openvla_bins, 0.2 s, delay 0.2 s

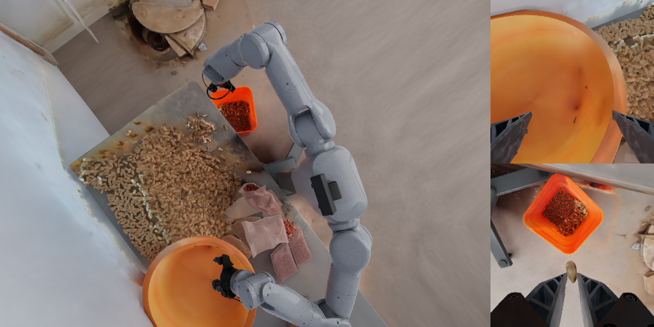R -100 -393 1223, 5 -10 99, -75 -66 -3, 10. L -104 405 931, -57 15 81, -18 -98 6, 83. Camera 1255, 0 -4 -100

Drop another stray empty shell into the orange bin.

128 128 127 129 128 127 74 128 128 128 128 128 128 255
